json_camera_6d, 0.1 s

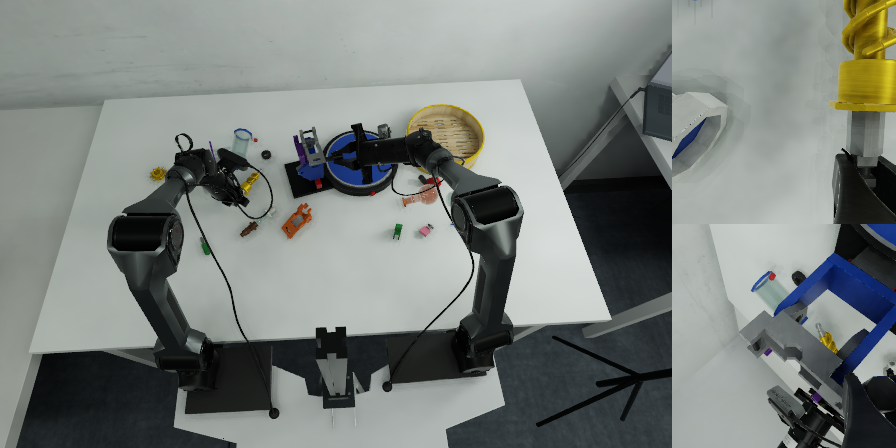R 6 -168 971, -81 -1 59, 21 92 32, 16. L -270 -63 1028, 12 31 94, 85 46 -26, 10. Camera 924, -1 -46 -89
{"right": {"position": [0.006, -0.168, 0.971], "rotation": [0.545, -0.382, 0.746, 0.214, 0.924, 0.316], "gripper": 0.016}, "left": {"position": [-0.270, -0.063, 1.028], "rotation": [0.509, -0.836, 0.207, 0.852, 0.456, -0.257], "gripper": 0.010}}

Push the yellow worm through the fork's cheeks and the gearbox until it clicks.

{"right": {"position": [0.006, -0.169, 0.971], "rotation": [0.545, -0.381, 0.747, 0.214, 0.924, 0.316], "gripper": 0.000}, "left": {"position": [-0.269, -0.063, 1.026], "rotation": [0.501, -0.841, 0.205, 0.857, 0.450, -0.252], "gripper": 0.000}}
